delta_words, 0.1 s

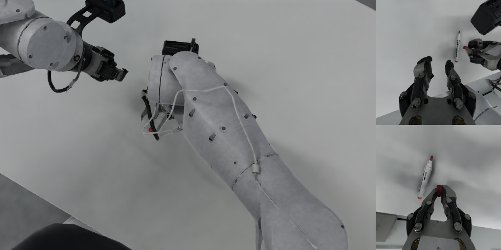R -11 1023 206, -1 100 0, 100 1 -9, 10. L -143 952 278, 41 91 4, 79 -33 -52, 30. Camera 1045, 0 98 18, 100 0 0

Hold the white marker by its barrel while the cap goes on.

R down 1 tipaway 0 open 20 L right 0 tipaway 0 close 1
